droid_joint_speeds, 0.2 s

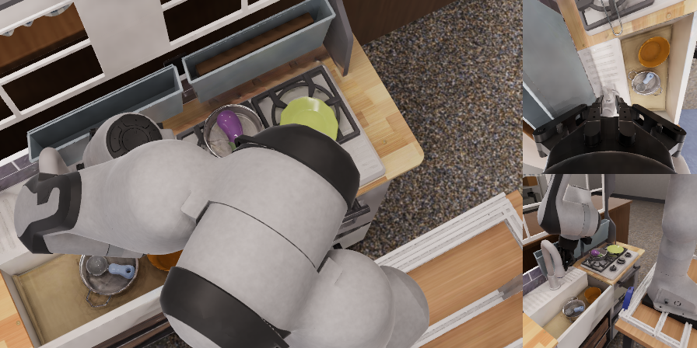R joints 7 4 23 -157 59 179 30, 407 164 87, 26 20 -94, -94 26 -21, 24. Camera -61 124 1433, 26 -13 -96, -46 -89 0

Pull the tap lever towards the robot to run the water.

[-0.02, -0.02, -0.05, -0.09, -0.56, -0.11, 0.17, 0.71]
